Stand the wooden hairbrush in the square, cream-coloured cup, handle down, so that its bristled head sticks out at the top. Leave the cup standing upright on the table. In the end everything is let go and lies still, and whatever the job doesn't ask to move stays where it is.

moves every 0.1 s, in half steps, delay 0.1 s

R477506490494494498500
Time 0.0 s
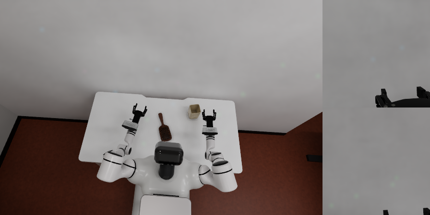C562 R596816414507502600599491494062e587766311 L472811419526500597596508474063e440766311

R454512479486490497500
R452508474482488499500
R456510473482488497500
R452514474482488497500
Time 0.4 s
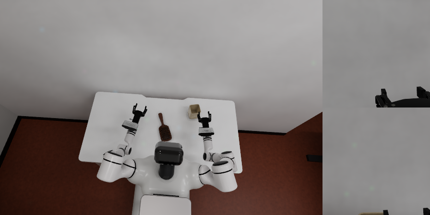C562 R585818410499512599599488503062e599761312 L472811419526500597596508474063e440766311

R448516474482488497500
R444516472482486497500
R444514474482486497500
R444512474482486497500
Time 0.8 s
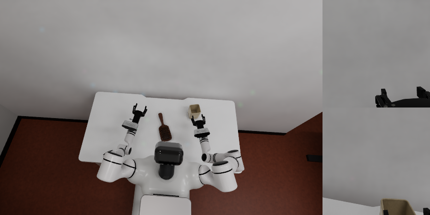C562 R573822404490525596598487514062e606757312 L472811419526500597596508474063e440766311

R440512475482486497500
R442514474482486497500
R440514475482486497500
R438514473480486496500
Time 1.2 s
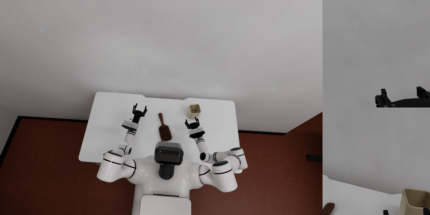C562 R561825399481537591596487525062e609753315 L472811419526500597596508474063e440766311

R438512475482486497500
R438512475482486497500
R438514473482484495500
R436512475482486497500
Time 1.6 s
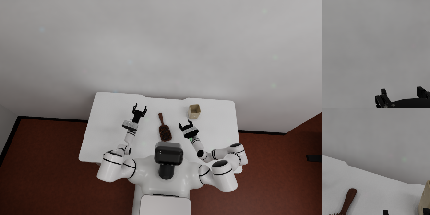C562 R549828393474550583592488537062e608750320 L472811419526500597596508474063e440766311

R438512475482486497500
R432514471480486498500
R434514471482486499500
R432512471482484499500
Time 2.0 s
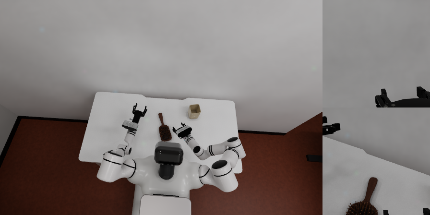C562 R537831388468561572588491547062e604746327 L472811419526500597596508474063e440766311

R434514471482484497500
R436510475484486497500
R457506483490490499500
R465504487492492499500
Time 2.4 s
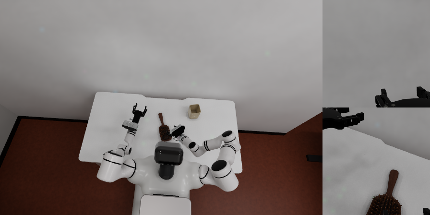C562 R525834383463570561583495555062e598743334 L472811419526500597596508474063e440766311

R469506486492494497500
R465504485492492499500
R471504488492494501500
R479504492494496498500
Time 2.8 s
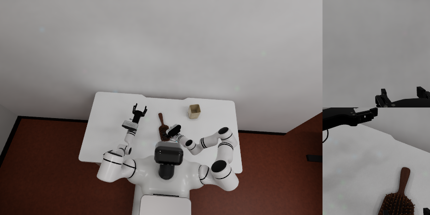C562 R519835380461574556581498559062e593741337 L472811419526500597596508474063e440766311

R483504493496496498500
R483504491496494500500
R485504491496496500500
R483502493496496498500
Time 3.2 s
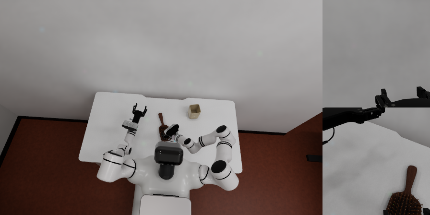C562 R516836379460575552579499561062e590739339 L472811419526500597596508474063e440766311

R486502495
R492500497
R498502496
hold
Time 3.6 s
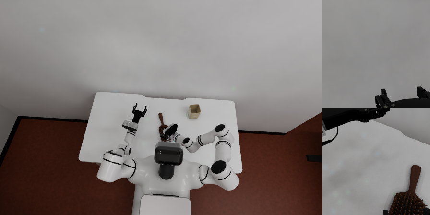C562 R514836378460576550578500562062e588738340 L472811419526500597596508474063e440766311

hold
R485504513500500500468
R474508528500500500468
R459510543500498500479
R452516550498498500495
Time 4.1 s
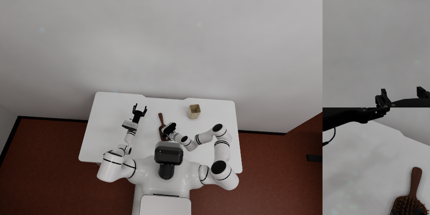C562 R512838382460577550578499562033e585738341 L472811419526500597596508474063e440766311

R463508535
R464508527
R466514531
R466514533
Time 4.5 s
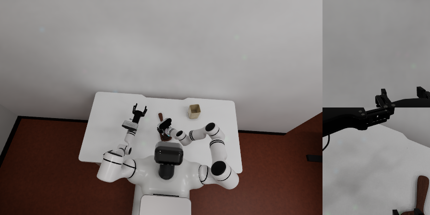C562 R505840390460577550578500562030e576738343 L472811419526500597596508474063e440766311

R477510514
R481510510
R485514513
R485512513
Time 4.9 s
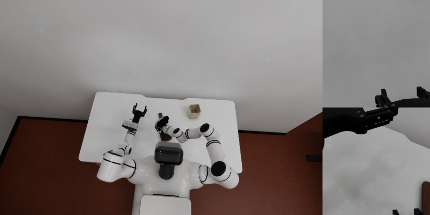C562 R501842395460577550578500562030e569739342 L472811419526500597596508474063e440766311

R485512507
R487510507
R488508507
R488508507
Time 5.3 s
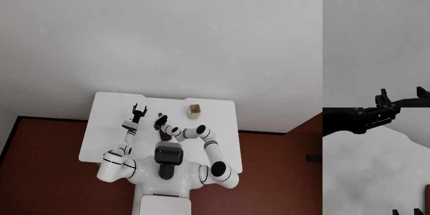C562 R499845397460577550578500563030e565741341 L472811419526500597596508474063e440766311

R488508507
R490506503
R494502500
hold
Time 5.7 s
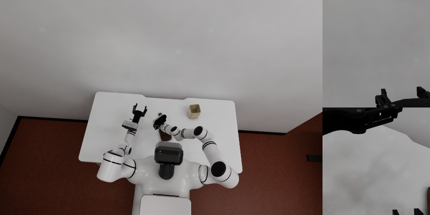C562 R498846398460577550578500563030e562742340 L472811419526500597596508474063e440766311

hold
hold
R500508500
R500514500
R502524498500502502500
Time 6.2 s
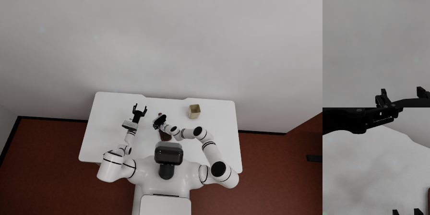C562 R497847399460577550578500563030e562743339 L472811419526500597596508474063e440766311

R500528496
R507526487
R509520483
R520510478
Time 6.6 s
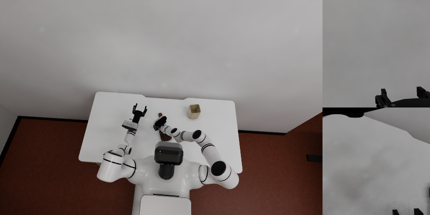C562 R498851398460576550578500562030e562747336 L472811419526500597596508474063e440766311

R528502476
R538498471
R548498472
R548500466
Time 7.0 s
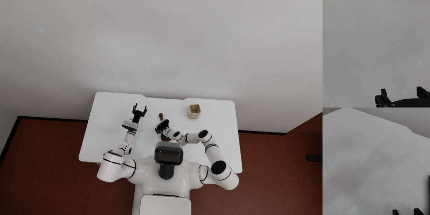C562 R502851392459576550578501563030e570749336 L472811419526500597596508474063e440766311

R550500468
R548502466
R548502466
R531488488500504498532
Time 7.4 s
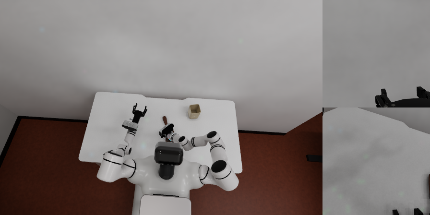C562 R510851384459576550578501563030e580749335 L472811419526500597596508474063e440766311

R517474511500506498532
R514470531498516496522
R521480535492526497505
R521488533490530495500
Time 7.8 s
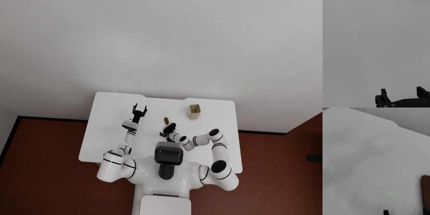C562 R515848386465578551583501556061e582746337 L472811419526500597596508474063e440766311

R520494529490530495500
R516498523492526495500
R513502517492522497500
R509502511494518496500
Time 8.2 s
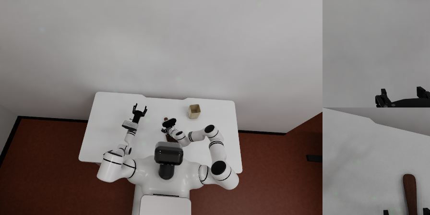C562 R519847391478583551592501538062e575741341 L472811419526500597596508474063e440766311

R507504510496514498500
R504506506496512498500
R509510507496512498500
R505510508496512498500
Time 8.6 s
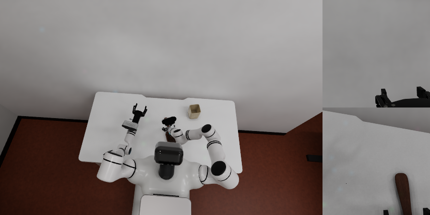C562 R521848393485585550596500528062e571741341 L472811419526500597596508474063e440766311

R504508506496512498500
R500502500498506500500
R498500500
hold
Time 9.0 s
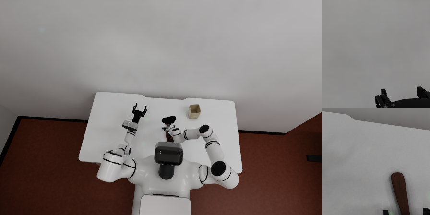C562 R522850394488586549597500523062e569741341 L472811419526500597596508474063e440766311

hold
hold
hold
R508512503
R517524509
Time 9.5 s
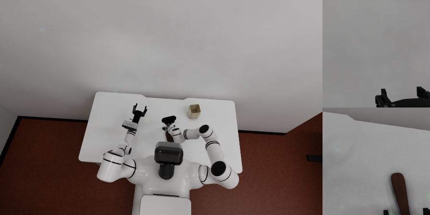C562 R522850394488586549597500523062e569742341 L472811419526500597596508474063e440766311

R519528509498498498500
R510526503
R502522500
R502520498
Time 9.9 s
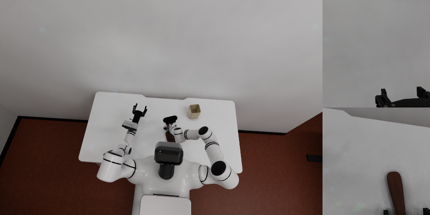C562 R525855396488587549597500524062e568744339 L472811419526500597596508474063e440766311

R502516498500500500492
R502514498500500500492
R500508498500500500460
R500504498500500500460
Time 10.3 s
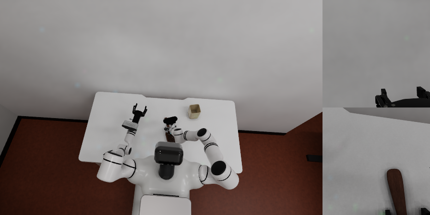C562 R525857396488587549597500524049e567746338 L472811419526500597596508474063e440766311

R500500498498500500460
R502500498500500500461
R502500498500502500461
R502500500500500500461
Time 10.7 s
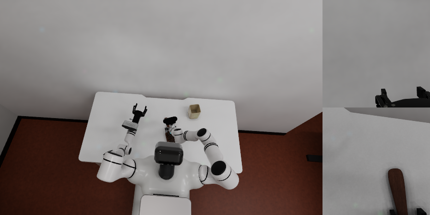C562 R525857395488587549597500524040e567746338 L472811419526500597596508474063e440766311

R502492502
R502484502
R502466504
R502452506
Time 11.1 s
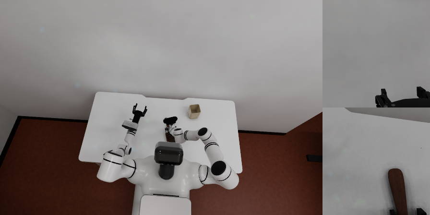C562 R525856394488587548597500524040e568744339 L472811419526500597596508474063e440766311

R503438510
R505430510
R505454510
R505482512
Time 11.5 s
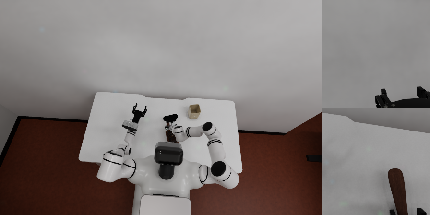C562 R525845394488587548597500524040e572737343 L472811419526500597596508474063e440766311

R502496506
hold
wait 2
R502470504500510506490
R507440508501520512490
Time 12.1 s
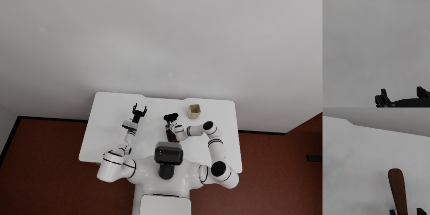C562 R525843395488587548597501522040e574735344 L472811419526500597596508474063e440766311

R526416526503528516490
R545406539505532518490
R564410551505534516490
R574418554503532516490
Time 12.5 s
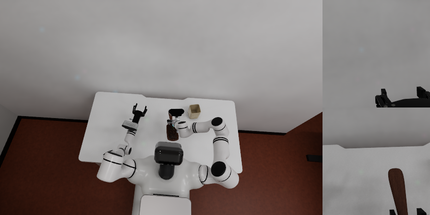C562 R529827399487585552599513503040e583727346 L472811419526500597596508474063e440766311

R583430560501530516490
R585438564501530516490
R577454558503526514490
R566466549503520512490
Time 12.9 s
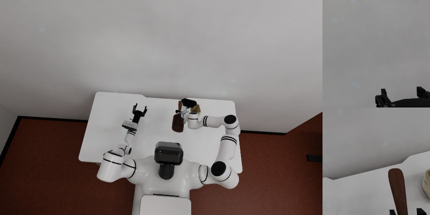C562 R544814411489583555596524484040e594719345 L472811419526500597596508474063e440766311

R561476541501518510490
R540484529500512506490
R538486529500512506490
R545486535501514510490
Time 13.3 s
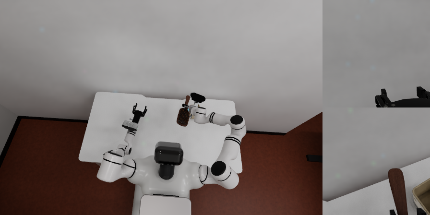C562 R554809418490582557592530474040e600715343 L472811419526500597596508474063e440766311

R560484544503516508490
R542492529500510506490
R530494524500508506490
R528496522500510506490
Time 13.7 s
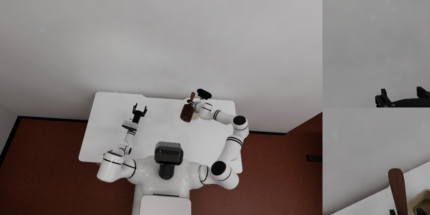C562 R563807425490581558588534467040e602714342 L472811419526500597596508474063e440766311

R530498522500510504490
R521498516500506504490
R517498513500504504490
R513500511500504504490
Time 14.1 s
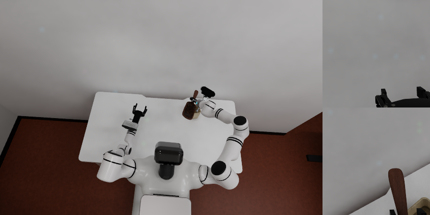C562 R567806429491580559586536463040e603715342 L472811419526500597596508474063e440766311

R515500511
R511500509500504504490
R511500509
R511500509500504502490
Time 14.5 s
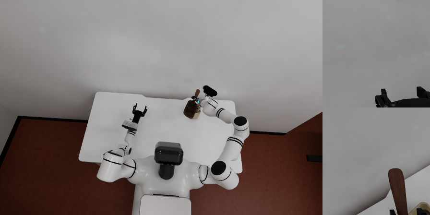C562 R570806431491580559584538462040e603715341 L472811419526500597596508474063e440766311

R506502504
R498502500496538530490
R498502500490576557490
R502506496489586563490
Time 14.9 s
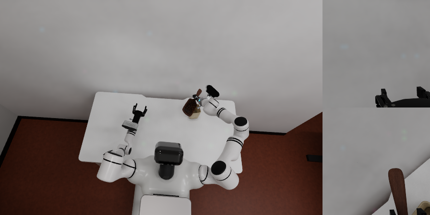C562 R571805432491580560567549445040e604716341 L472811419526500597596508474063e440766311

R502506496489586563490
R500506496489586563490
R500506498489588565490
R500506496489586565490
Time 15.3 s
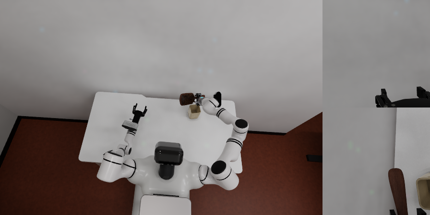C562 R571805432492580559492559420040e604721340 L472811419526500597596508474063e440766311

R500506496489586565490
R500506496489586565490
R500508496489586563490
R502508496489588563490
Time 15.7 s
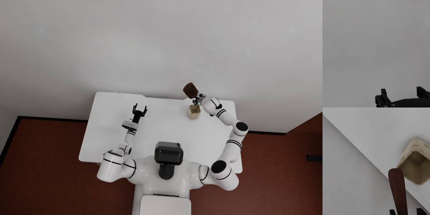C562 R571805432491580559422531445040e604726338 L472811419526500597596508474063e440766311

R500506496491586565490
R500506496495548537490
R500506496497510508490
hold
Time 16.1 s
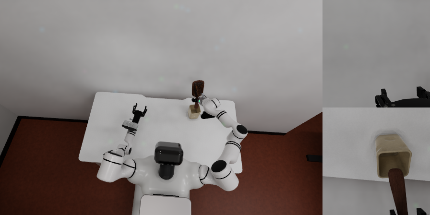C562 R572806431491580559401499486040e604730337 L472811419526500597596508474063e440766311

hold
hold
hold
R496530502504500500490
R496560502506502502490
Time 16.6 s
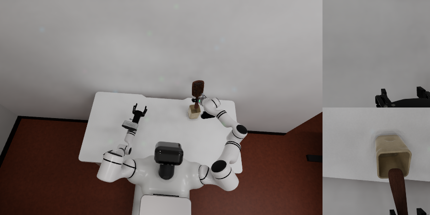C562 R571806432491580560401499486040e604731337 L472811419526500597596508474063e440766311

R498554494
R503550484
R504552480
R512564471
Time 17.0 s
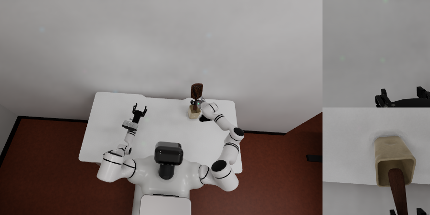C562 R571816431491578561401498487040e602737335 L472811419526500597596508474063e440766311

R506554479
R503542488
R499534490
R499528492
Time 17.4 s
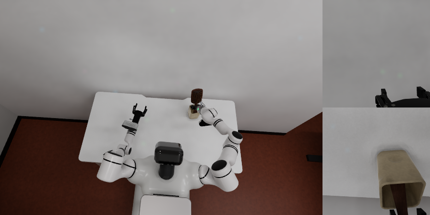C562 R572826428491579561401498487040e602742332 L472811419526500597596508474063e440766311

R500520494
R502518496
R502516498
R500518498
